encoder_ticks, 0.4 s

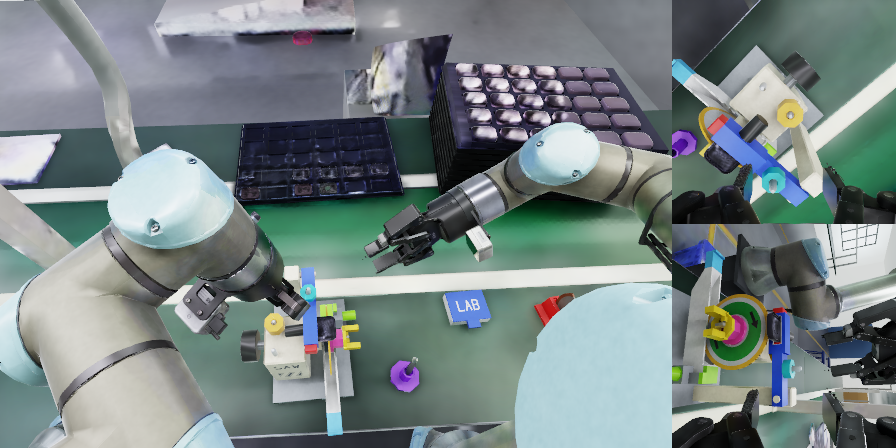R joints 69 -86 112 -56 -45 -61, 368 -55 247, -32 88 -34, -2 35 93, 54. L joints 37 -124 127 -106 -87 -9, 304 100 267, 17 -14 -98, 68 73 2, 60. Camera 86 26 770, 56 -3 -83, -5 -100 0
2832,1074,3321,1406,1537,1350,54,2467,638,3495,838,1054,1948,60

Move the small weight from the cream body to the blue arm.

2832,1074,3321,1406,1537,1350,54,2491,577,3490,901,1047,1971,60
